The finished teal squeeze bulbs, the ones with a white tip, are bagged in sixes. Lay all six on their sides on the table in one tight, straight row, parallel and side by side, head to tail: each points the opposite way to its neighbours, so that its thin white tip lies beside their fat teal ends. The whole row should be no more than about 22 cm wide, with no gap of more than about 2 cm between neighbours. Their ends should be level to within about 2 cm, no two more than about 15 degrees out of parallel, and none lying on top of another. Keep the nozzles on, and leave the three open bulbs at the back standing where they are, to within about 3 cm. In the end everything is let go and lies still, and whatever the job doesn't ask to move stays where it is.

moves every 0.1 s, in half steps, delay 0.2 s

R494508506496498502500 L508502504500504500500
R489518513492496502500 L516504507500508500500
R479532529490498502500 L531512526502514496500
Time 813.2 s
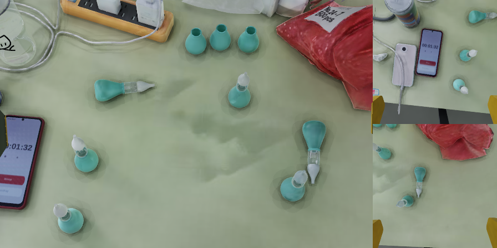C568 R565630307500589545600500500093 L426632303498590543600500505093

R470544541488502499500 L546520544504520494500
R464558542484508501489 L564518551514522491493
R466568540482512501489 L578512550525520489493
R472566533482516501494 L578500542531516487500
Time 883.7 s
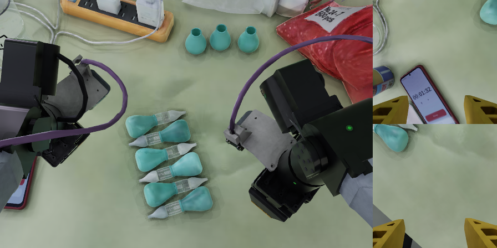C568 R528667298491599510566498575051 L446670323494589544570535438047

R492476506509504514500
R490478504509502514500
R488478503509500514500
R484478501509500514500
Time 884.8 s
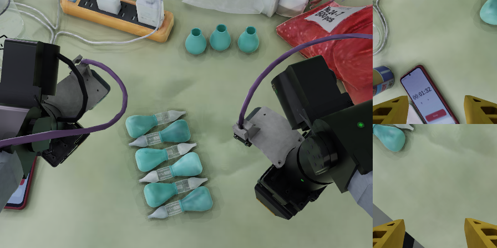C568 R529666298490599511568499573052 L446670323494589544570535438047

R488486501508500508500
R488486501506498508500
R488486501506498508500
R488488501506500508500
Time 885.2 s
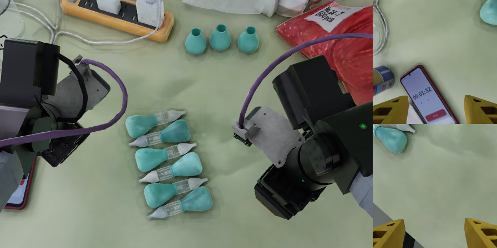C568 R528666298489599511568499573052 L446670323494589544570535438047

R488486501506500508500
R488486501506498508500
R488488501506498508500
R488486501506498508500
R488486501506498508500
R488488501506498508500
R488486501506500508500
R488488501506500508500
R488488501506498508500
R488486501506498508500
R488486501506498508500
R488486501506498508500
R488488501506500508500
R488486501506500508500
R490488502506498508500
R490490502506500508500
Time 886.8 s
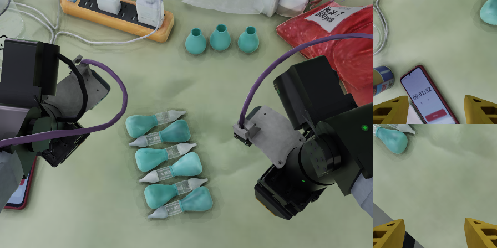C568 R528666298489599512568499573052 L446670323494589544570535438047

done
